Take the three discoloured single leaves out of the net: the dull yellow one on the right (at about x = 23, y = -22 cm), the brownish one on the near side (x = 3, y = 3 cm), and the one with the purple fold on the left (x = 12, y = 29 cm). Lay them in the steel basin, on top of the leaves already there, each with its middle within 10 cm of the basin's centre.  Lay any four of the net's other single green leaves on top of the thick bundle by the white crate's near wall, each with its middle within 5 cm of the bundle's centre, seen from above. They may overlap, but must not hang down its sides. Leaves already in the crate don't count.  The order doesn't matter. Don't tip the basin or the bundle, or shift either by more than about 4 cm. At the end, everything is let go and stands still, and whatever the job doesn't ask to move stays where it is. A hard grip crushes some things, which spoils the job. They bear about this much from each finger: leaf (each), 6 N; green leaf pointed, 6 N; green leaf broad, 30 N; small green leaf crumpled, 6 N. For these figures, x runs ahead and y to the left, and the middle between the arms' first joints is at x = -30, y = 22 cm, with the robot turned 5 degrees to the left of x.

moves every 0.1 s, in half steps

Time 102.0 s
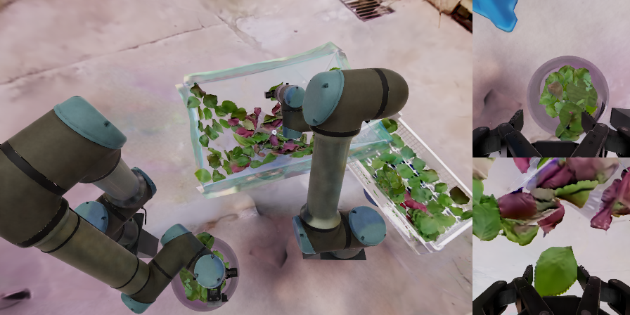C562 R548730458494572570401506486070 L483749263500600500400500493085

R644320505503528503500
R659300484503532505500
R661298459504532507500
R655308435506532507500
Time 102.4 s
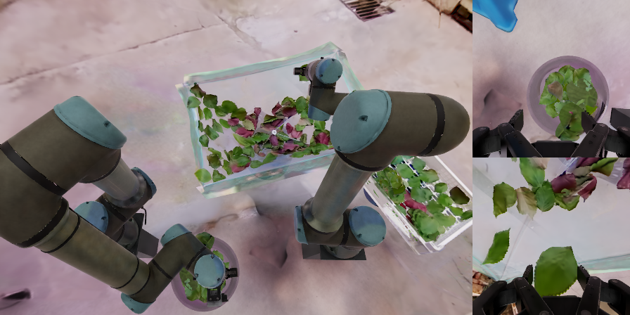C562 R579692455507570571400503507070 L483749263500600500400500493085

R636330420505530505500
R612358416505528503500
R582394426502522501500
R550436449502514501500
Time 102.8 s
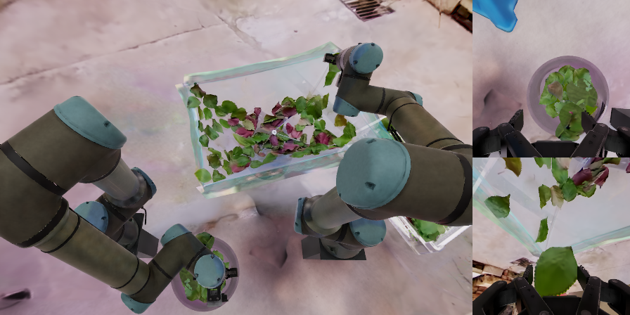C562 R598668441517568571403500523070 L483749263500600500400500493085

R523472477501506502500
R507494494
hold
hold
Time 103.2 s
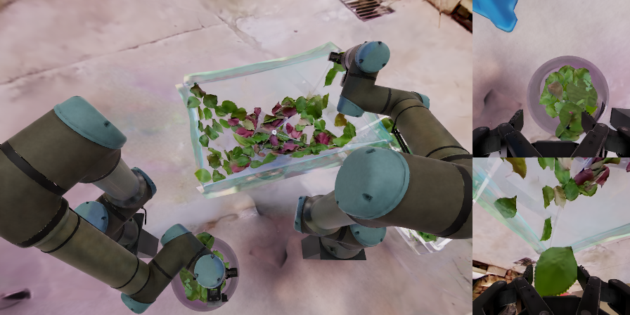C562 R599666440517568571403500524070 L483749263500600500400500493085

hold
R519506501498504501500
R568522506494512502500
R639544508486526504500
R707566500479538506500
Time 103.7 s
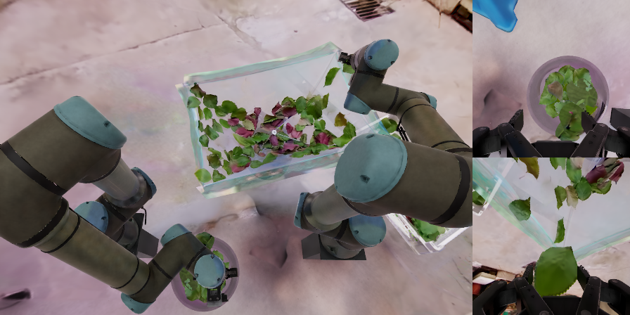C562 R615670440523572565406500534070 L483749263500600500400500493085

R755582479475548509500
R787596450475554513500
R691566457484536510500
R692568436483536513500
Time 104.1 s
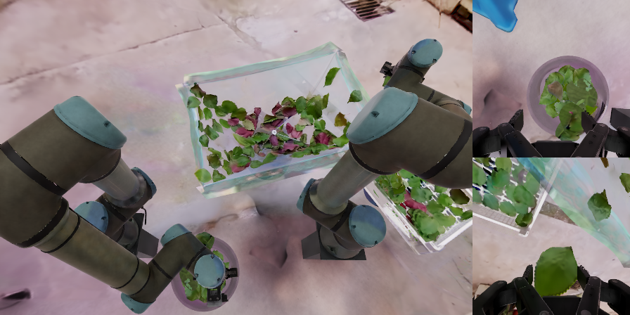C562 R657684433534581547419500558070 L483749263500600500400500493085

R700574413481540515500
R681566420485536512500
R654560411487532512500
R640558404489530513500
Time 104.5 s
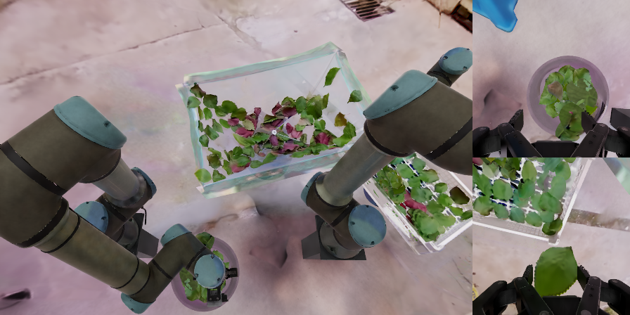C562 R688695418536588532433500575070 L483749263500600500400500493085

R665568381486536516500
R597544422492524510500
R542520464497510505500
R510506491
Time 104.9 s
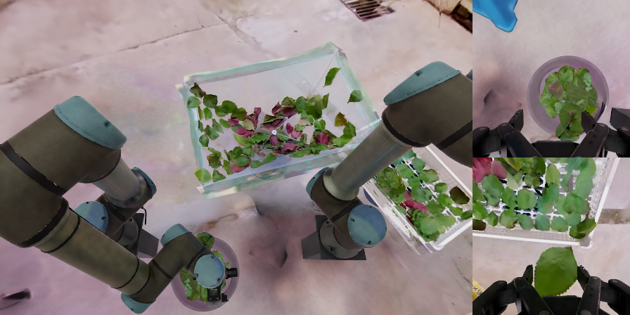C562 R705702405534591523444500583070 L483749263500600500400500493085

hold
hold
hold
R491588436489512520500
R441756296466538565500
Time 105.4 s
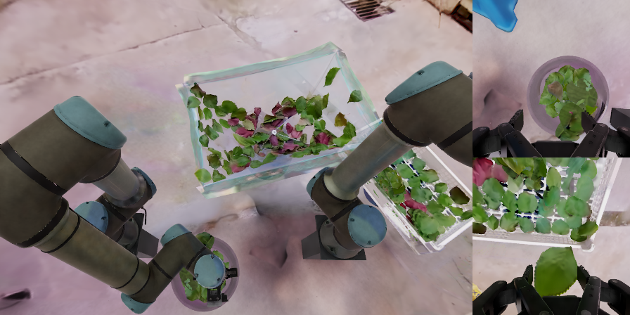C562 R704712399528594518448499585070 L483749263500600500400500493085

R443736310469536560500
R367760260464548582500
R409630371481526546500
R372650342478534558500
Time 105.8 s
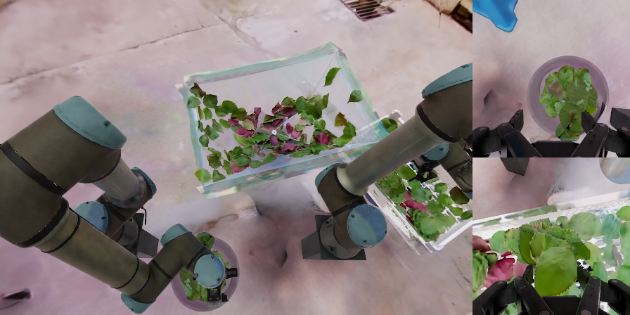C562 R686752363488599497471500596070 L483749263500600500400500493085

R449546450493512521500
R456538458494510516500
hold
hold
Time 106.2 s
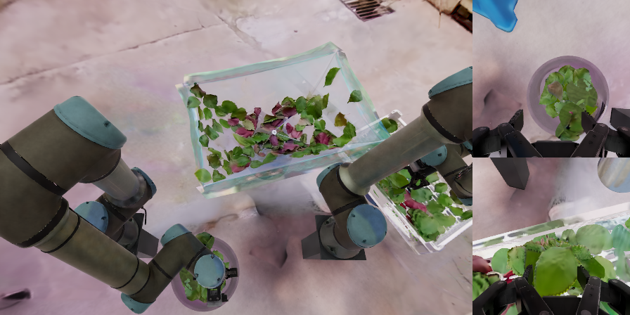C562 R680757357480598495475500597070 L483749263500600500400500493085

hold
hold
R500500500500500500518
R500500500500500500518
R500500500500500500517
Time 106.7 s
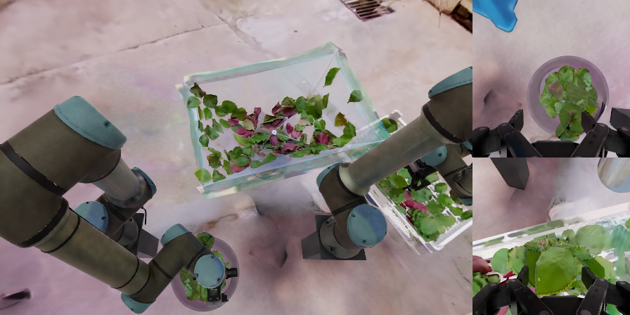C562 R680757357480598494475500597084 L483749263500600500400500493085

R500500500500500500506
hold
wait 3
R512472507501500496500
R538404525503500487500
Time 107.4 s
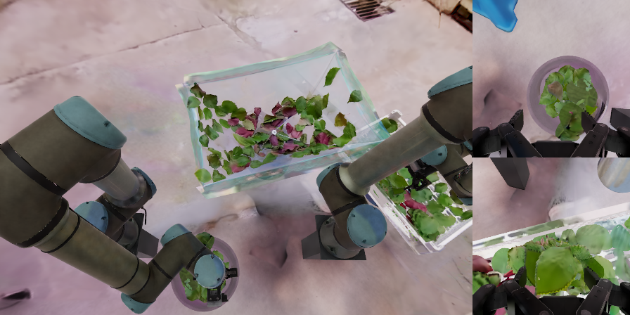C562 R681754357481598495475500597087 L483749263500600500400500493085

R560314544506500478500
R557250551509500471500
R532248543509500471500
R509314527506500478500
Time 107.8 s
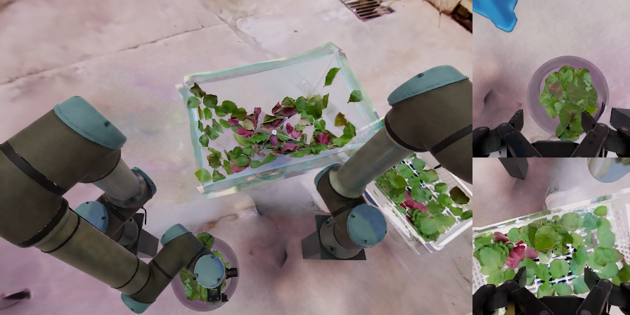C562 R689719365495600499475500597087 L483749263500600500400500493085

R499408511503500489500
R499476502
hold
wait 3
L513492503498494499500
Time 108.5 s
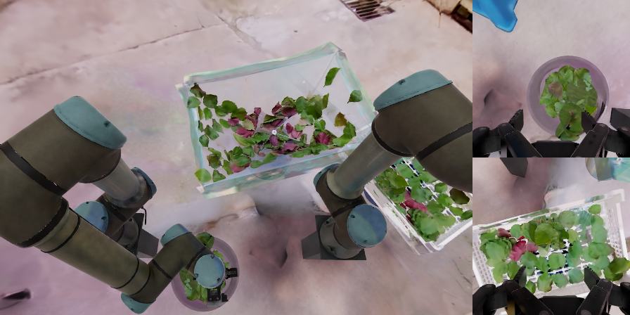C562 R689707366500600500475500597087 L483749263500600500400500493085

L553472513491482498500
L609440535484464496500
L659406569477448492500
L684378614474436488500
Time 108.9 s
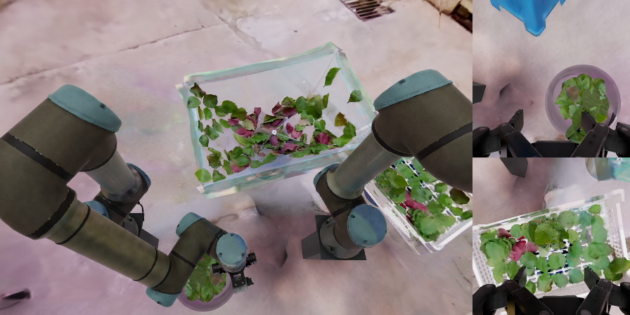C562 R689707366500600500475500597087 L503737271505599490405501470085

L690358658473432484500
L672346692474434482500
L640350703478440481500
L595374682483452484500
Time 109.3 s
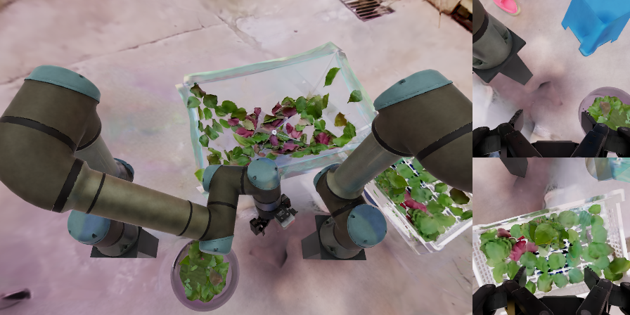C562 R689707366500600500475500597087 L533711303521596480424503435085

L554414624491470488500
L520460559497486495500
L506488513
hold
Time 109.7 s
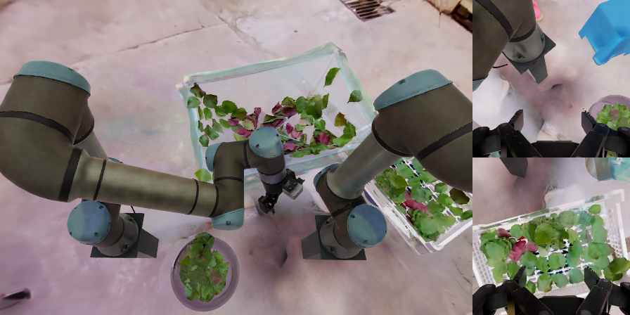C562 R689707366500600500475500597087 L537703315527594480431504427085

hold
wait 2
L510498520498494501500
L537498575494476500500
L569500655490452501500
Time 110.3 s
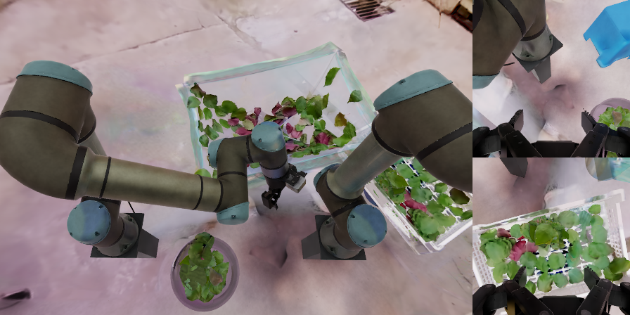C562 R689707366500600500475500597087 L541703323529594480438503422085

L584506736486430502500
L575512793484418500500
L541512704489444499500
L520518712489444499500
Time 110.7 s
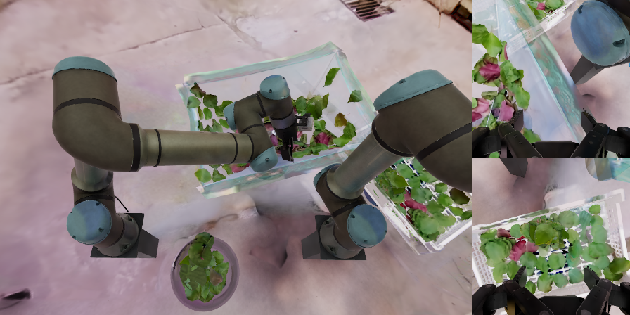C562 R689707366500600500475500597087 L553704365536592486475495403085

L504522721487444499500
L493528773485432498500
L482526679489456499500
L487514582496480499500
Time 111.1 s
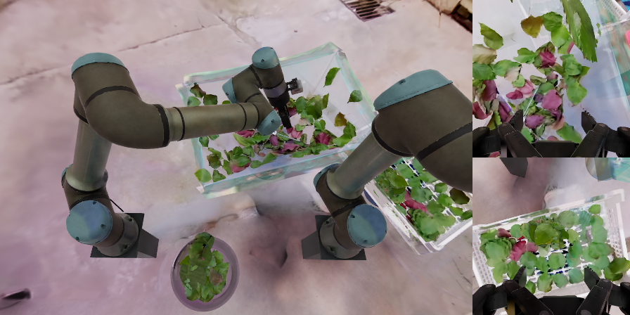C562 R689707366500600500475500597087 L552708402540591493507489401085

L497504519
hold
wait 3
L516504506499498498500
L561508519496490493500
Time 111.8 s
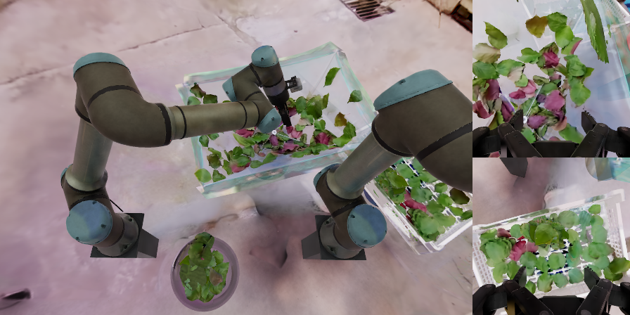C562 R689707366500600500475500597087 L553708404541591493509488401085

L622518538489478482500
L673528549483468474500
L697544553477462469500
L697554546473462468500
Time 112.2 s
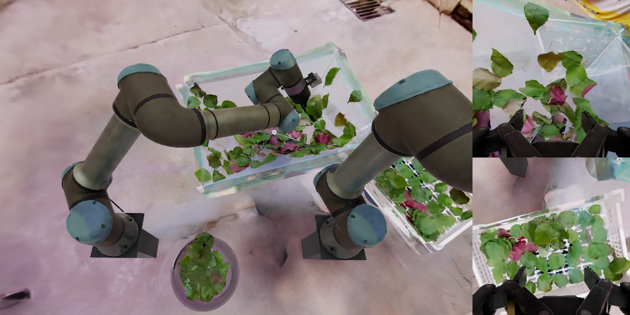C562 R689707366500600500475500597087 L583713413556582493525475407085

L680564536471464469500
L647564524472470472500
L611556513477478477500
L568538505484486486500
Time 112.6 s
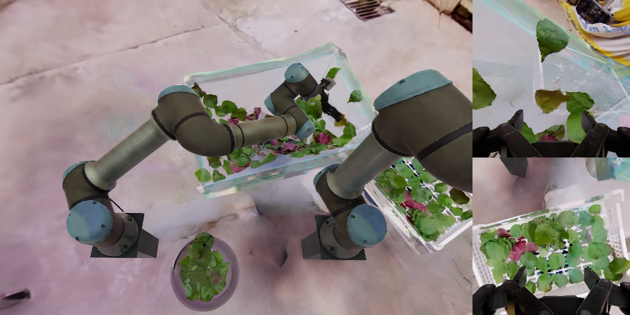C562 R689707366500600500475500597087 L607723417570571492534457417085

L529520500492494494500
L506506498
hold
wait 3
L514512498
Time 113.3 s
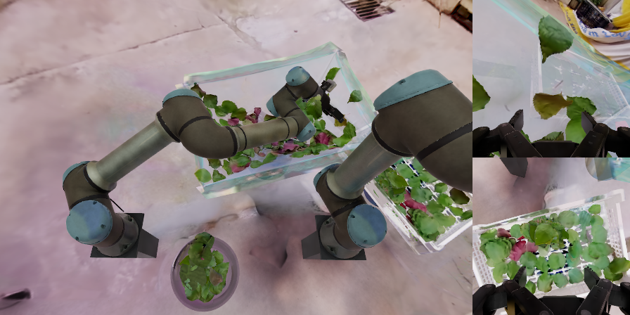C562 R689707366500600500475500597087 L611725417572569491535453419085

L538534496
L546546496
L530534496
L508514500
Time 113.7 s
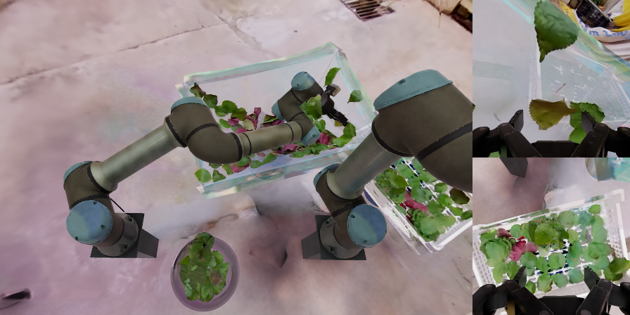C562 R689707366500600500475500597087 L617731417572569491535453419085

L500502500
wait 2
L500502500500500500493
L500502500500500500493
hold
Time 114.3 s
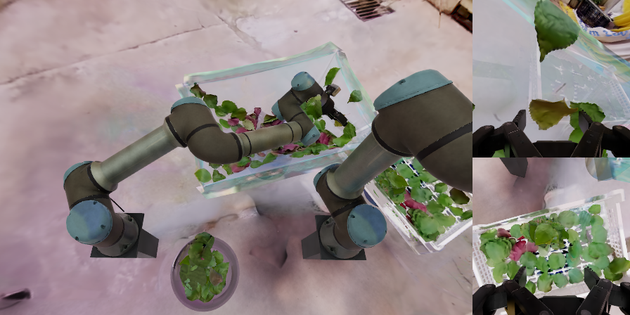C562 R689707366500600500475500597087 L617731417572569491535453419079

hold
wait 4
L500500500500500500492
L500500500500500500492
hold
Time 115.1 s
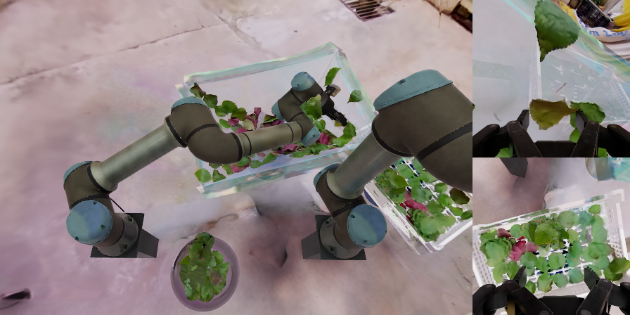C562 R689707366500600500475500597087 L617731417572569491535453419071

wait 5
L498484499
L493454498
L491440496
L494450500
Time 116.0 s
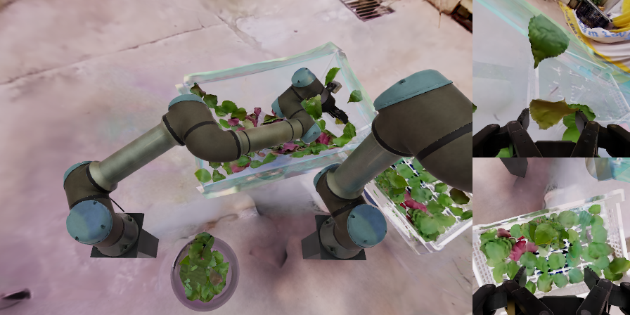C562 R689707366500600500475500597087 L616725416572569491535453419071

L498480501
L501492502
L500492500
L500494500
